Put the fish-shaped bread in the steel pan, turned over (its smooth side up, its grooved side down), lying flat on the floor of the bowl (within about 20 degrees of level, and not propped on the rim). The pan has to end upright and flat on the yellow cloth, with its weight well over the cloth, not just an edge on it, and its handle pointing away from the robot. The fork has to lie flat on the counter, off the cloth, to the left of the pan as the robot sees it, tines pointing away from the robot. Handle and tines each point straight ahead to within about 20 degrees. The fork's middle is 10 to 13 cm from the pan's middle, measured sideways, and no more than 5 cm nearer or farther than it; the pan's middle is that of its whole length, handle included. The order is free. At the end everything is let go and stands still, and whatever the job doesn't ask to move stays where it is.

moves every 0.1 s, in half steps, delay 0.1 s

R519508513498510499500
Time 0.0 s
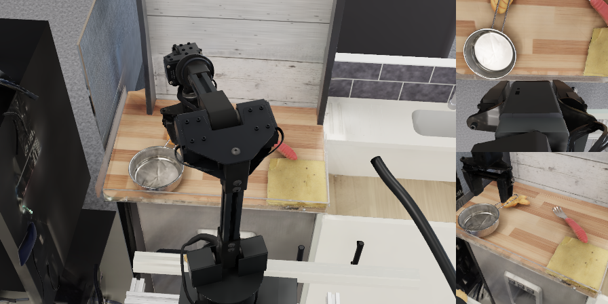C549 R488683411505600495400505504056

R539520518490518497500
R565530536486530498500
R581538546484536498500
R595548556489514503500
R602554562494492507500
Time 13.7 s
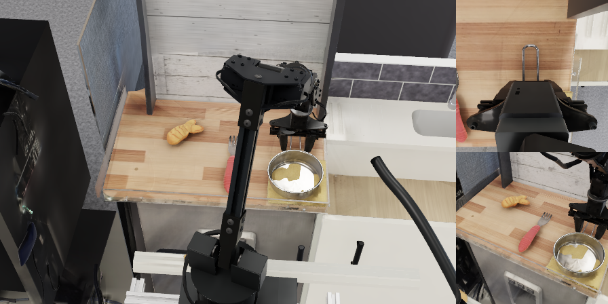C549 R533707430502600502400502509035

R450460508500444484500
R427474512495426478508
R416478513494416476508
R410484513490414477508
R408488513488414476505
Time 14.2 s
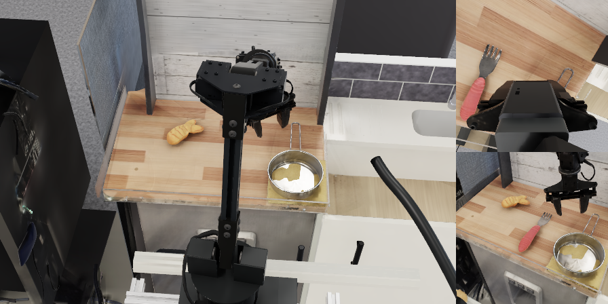C549 R518700434515599508412517456043

R406494512488414474507
R407496515488416474505
R407500515489414472500
R409504515489416470500
R414508512488420468500
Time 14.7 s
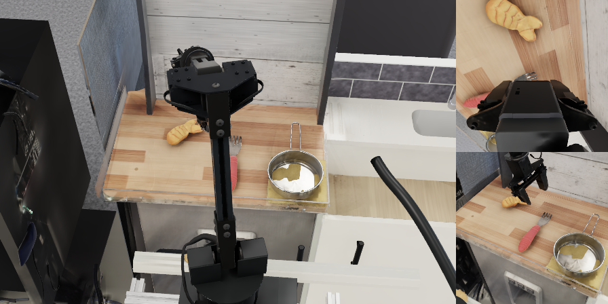C549 R496699437529594515471524407050

R420510514488424468500
R435512512488432468500
R446514508487442470500
R464516503488454474500
R476516504492462477500
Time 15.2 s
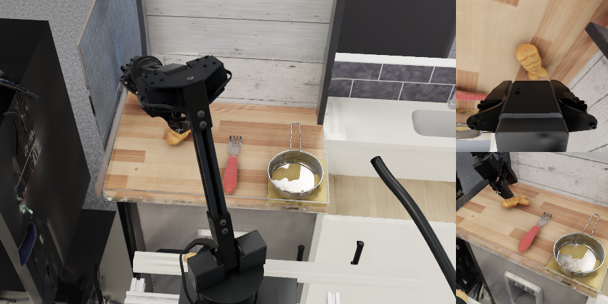C549 R480701440540587527534513407050

R489514501492474481500
R492514500493482486500
R496510501496490491500
R498506499497496495500
hold
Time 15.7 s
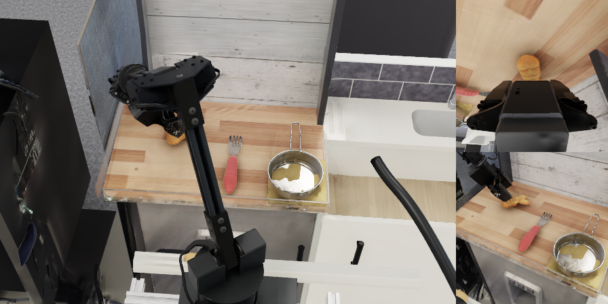C549 R478704440545584530550504413050

hold
hold
R502524499
R507550496
R508550494
R505542495
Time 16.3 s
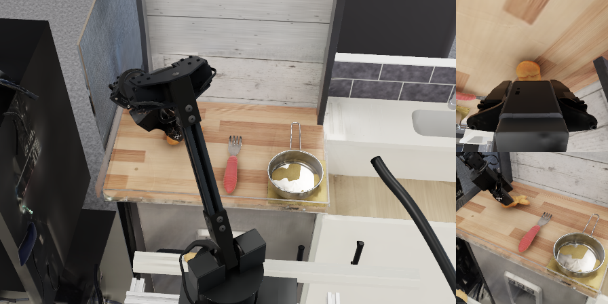C549 R479710440547584529551502414050

R502522499500500500494
R503510497500500500494
R504502499502500501488
R502502499502500501488
R502500499502500501488
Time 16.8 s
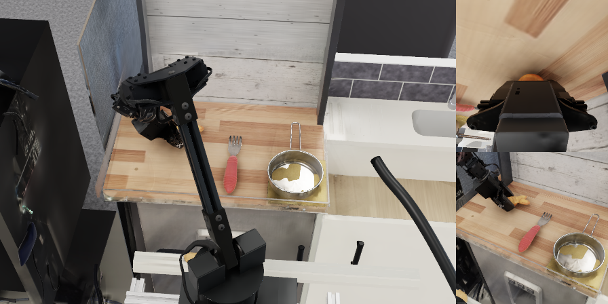C549 R479712440547584529551501414038

R502502499500500500488
R502500501500502500488
R500498500500500500488
R500500500500500500488
R498500499502500501488
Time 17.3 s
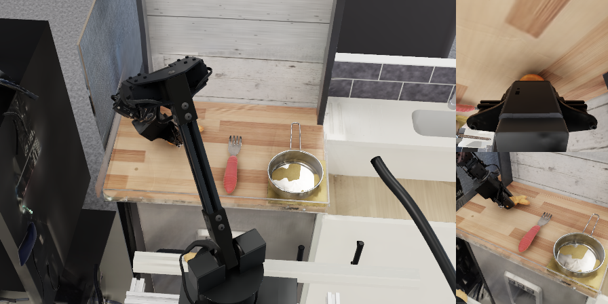C549 R479713440547583530551502414021

R500500500500500500494
R499500502500500500494
R500500500500500500494
R498500499500500500504
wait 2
R502476499505500503500
R507452498509500506500
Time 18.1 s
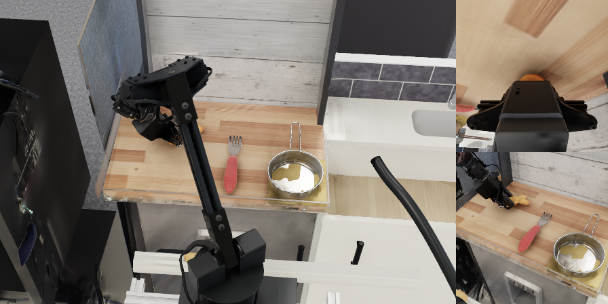C549 R479712440547583530551502414021

R520440493503482488500
R532436490497464470500
R544450481486452453500
R556458476478446442500
R557468472473446439500
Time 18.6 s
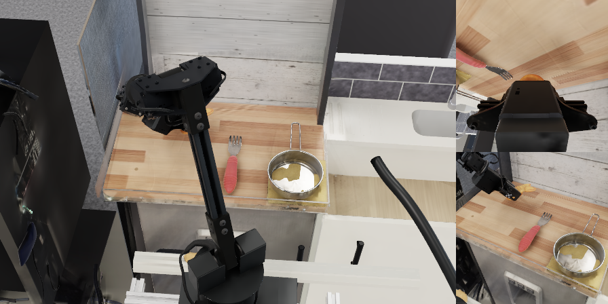C549 R488700436556572541574478437021

R560470470469452438500
R562474471465456437500
R562478471463458436500
R566482470457462435500
R566482470455466436500
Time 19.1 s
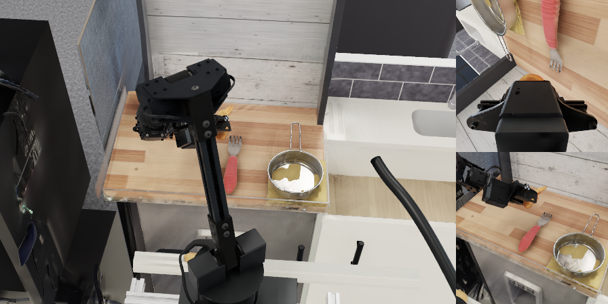C549 R503695429572549550561422489021

R566486470453468436500
R566488470450472437500
R566490470448474439500
R564492469446476438500
R562496471444480440500
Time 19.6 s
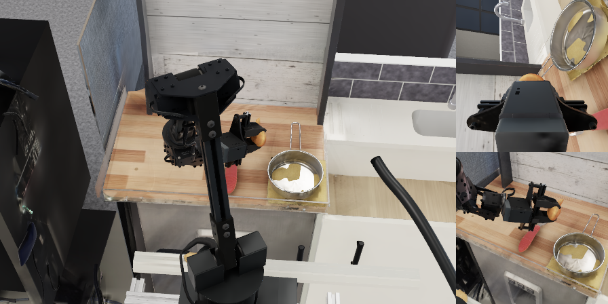C549 R519692422579529554504409541021

R559500472442480439500
R555506473439482442500
R550508474438482444500
R538506481447484451500
R531508483453486459500
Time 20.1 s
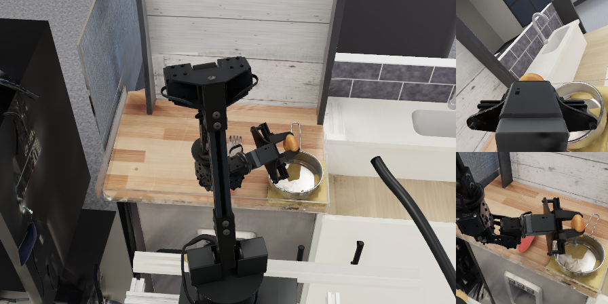C549 R530692418580517558458447574021

R521510489461486467500
R515510490466488472500
R510510494475490479500
R505508497483492487500
R503506497489496493500
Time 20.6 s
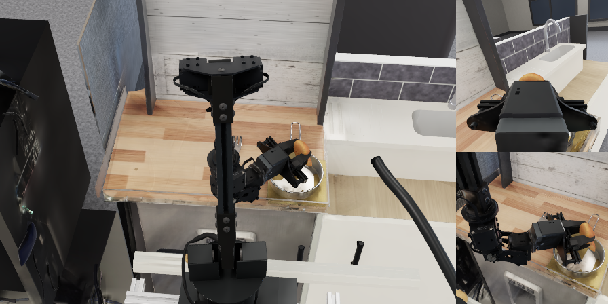C549 R534694416576516563439484578021

R503502497
hold
hold
hold
hold
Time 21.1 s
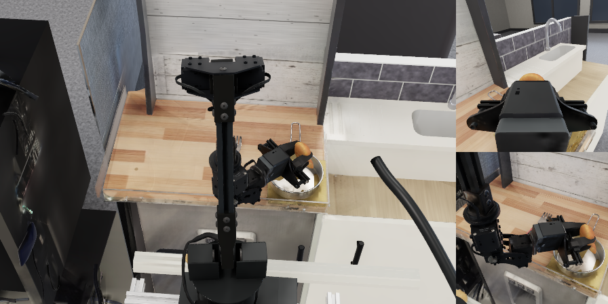C549 R534695416576516563438487578021

hold
hold
R497516505492498492500
R492532508483498485500
R492538508486500490500
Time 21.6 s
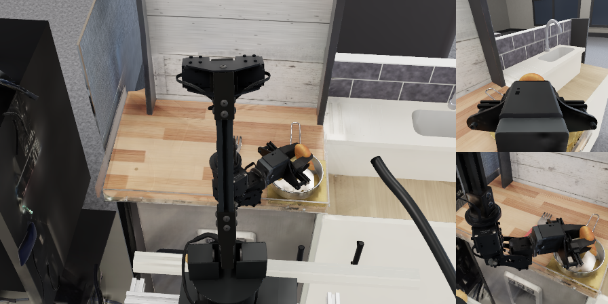C549 R534697415576516563438494578021

R496530507
R497516503502500501523
R499504502502500501523
R499502502501502502514
hold
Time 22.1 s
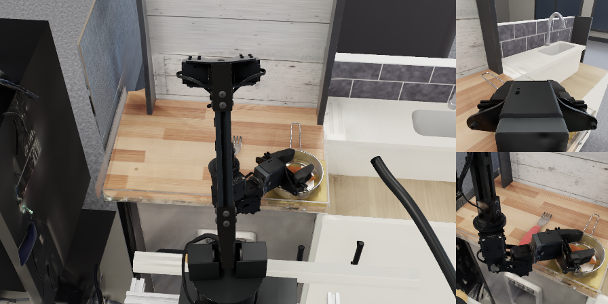C549 R534702416576516562437501577042

hold
hold
hold
hold
hold
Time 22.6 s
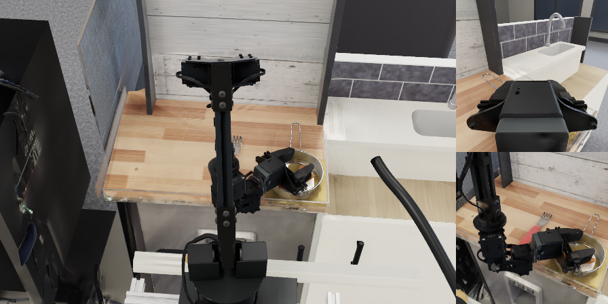C549 R533702416577516562437501578042

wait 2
R500478500508500500500
R500458500516500500500
R491432502528496503500
R485420502534492505500
R476422506534488505500
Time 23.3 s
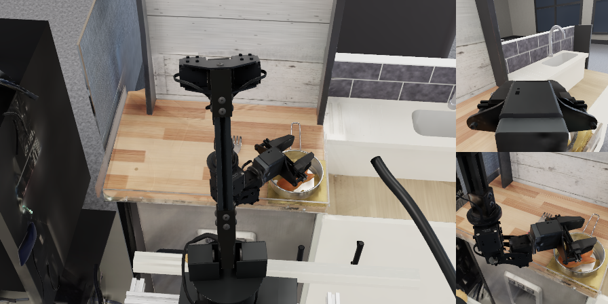C549 R532691418575506566436486575042

R471430509530486504500
R468444510524486502500
R473456509520488501500
R484478504510492501500
R494492500
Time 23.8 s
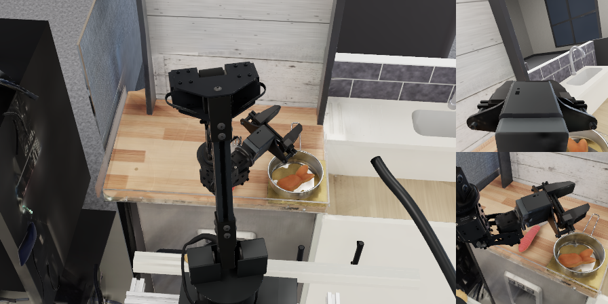C549 R526679420569495573429471565042

hold
hold
hold
R501498496
hold
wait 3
